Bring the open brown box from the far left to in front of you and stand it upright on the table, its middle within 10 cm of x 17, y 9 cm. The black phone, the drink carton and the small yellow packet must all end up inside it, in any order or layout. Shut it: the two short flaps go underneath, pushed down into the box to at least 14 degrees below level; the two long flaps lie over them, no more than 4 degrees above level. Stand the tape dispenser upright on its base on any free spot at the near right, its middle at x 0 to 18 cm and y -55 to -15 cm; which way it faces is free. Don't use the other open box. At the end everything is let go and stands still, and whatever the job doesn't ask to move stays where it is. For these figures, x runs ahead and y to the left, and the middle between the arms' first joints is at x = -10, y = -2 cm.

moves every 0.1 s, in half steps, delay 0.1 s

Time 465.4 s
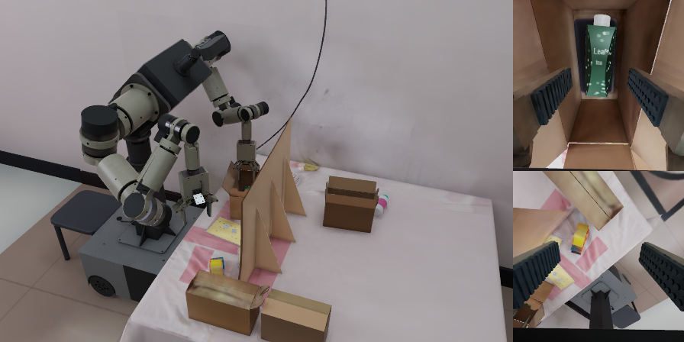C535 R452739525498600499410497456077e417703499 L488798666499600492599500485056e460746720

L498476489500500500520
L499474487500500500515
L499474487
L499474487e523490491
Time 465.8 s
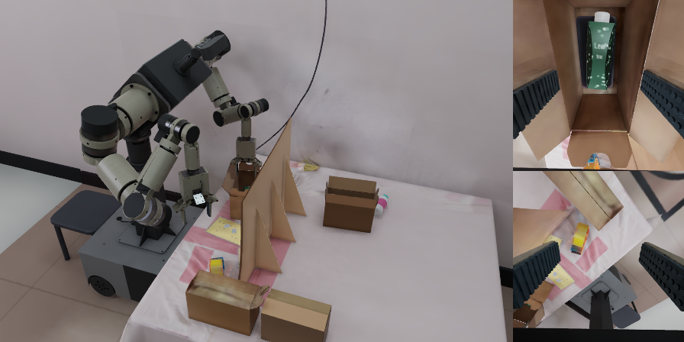C535 R452739525498600499410497456077e417703499 L488793664498600492599500485076e462744717

L500476488e525490491
L503476489
L500476488
L500488493
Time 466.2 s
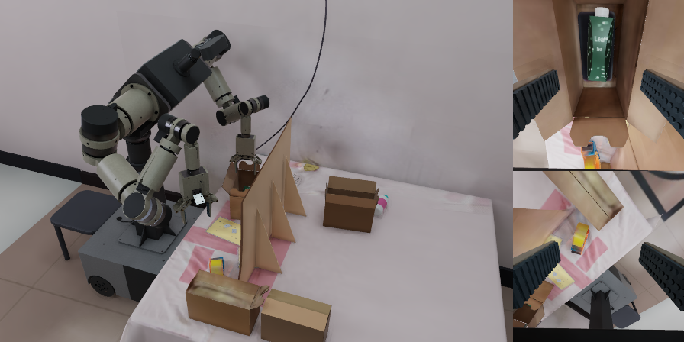C535 R452739525498600499410497456077e417703499 L488788661498600492599500485076e465742715

hold
hold
hold
L507494503499490498500e496502500
L526480512495466496500e491502501
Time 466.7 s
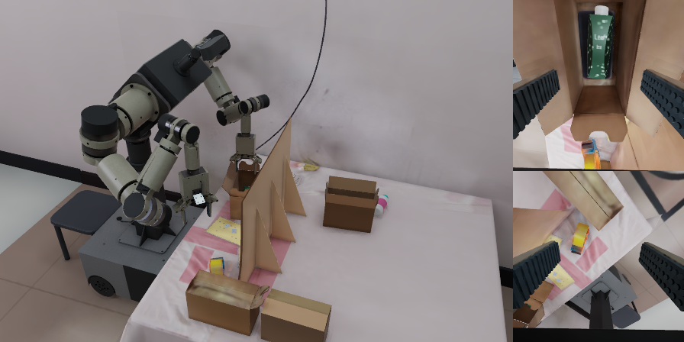C535 R452739525498600499410497456077e417703499 L488787661499600492599500487076e465742714

L550464528491438496500e484502501
L565458552487414498500e479502501
L567462578488398500500e476504503
L559472600490392504500e478502502
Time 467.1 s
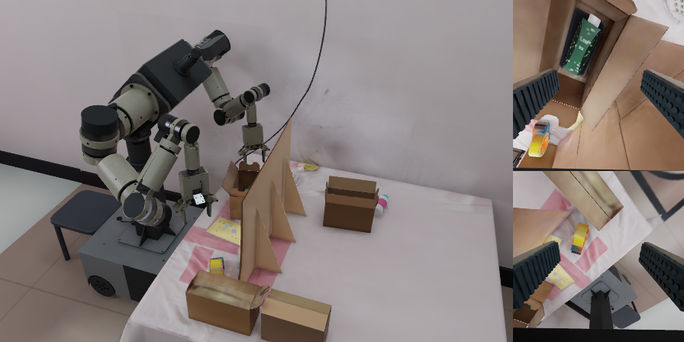C535 R452739525498600499410497456077e417703499 L500780670507599487592498540076e462742714

L542482606492398505500e479502504
L526492595494418506500e483502503
L511498559499450506500e491500501
L502500522499482503500e497500499
